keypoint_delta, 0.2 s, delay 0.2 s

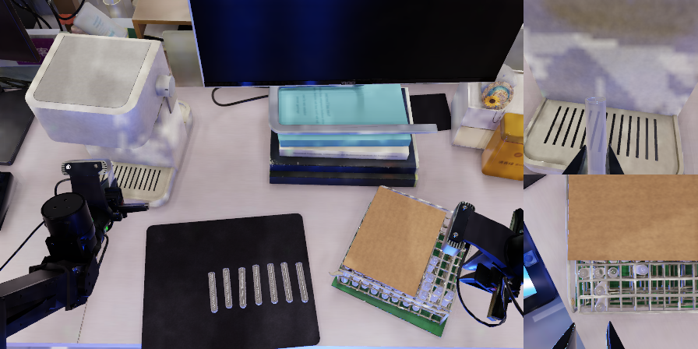R 274 704 281, -40 90 18, 45 2 90, 17. L -301 766 484, 1 38 92, 100 -3 0, 10. Camera 866, -3 84 55, 100 4 0

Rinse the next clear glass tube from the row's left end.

R500500500498500496502500504 L492512519506444514517444517
